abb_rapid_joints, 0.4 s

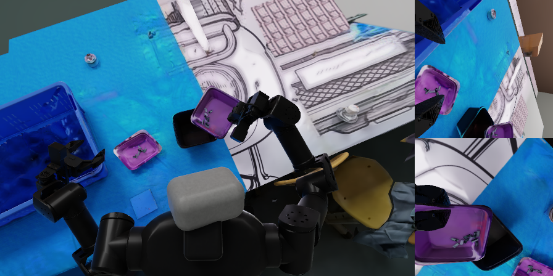R joints -38 -31 31 -95 36 -31 94, 477 -120 191, 15 27 -95, 42 85 30, 3. L joints 13 14 44 -131 -17 54 -80, 373 431 235, 74 -34 -58, -40 -92 3, 92. Camera 41 -13 1323, 31 0 -95, -2 -100 -1
T_ROB_R: MoveAbsJ [-37.9,-30.7,30.8,-94.8,36.3,-31.3,93.6], vmax, fine, tool0;
T_ROB_R: g_MoveTo 2.6;
T_ROB_L: MoveAbsJ [12.9,14.4,44.3,-131.5,-16.7,53.8,-80.2], vmax, fine, tool0;
T_ROB_L: g_MoveTo 92.4;

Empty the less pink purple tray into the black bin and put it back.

T_ROB_R: MoveAbsJ [-47.2,-27.3,37.4,-89.8,39.4,-38.7,98.1], vmax, fine, tool0;
T_ROB_R: g_MoveTo 0.0;
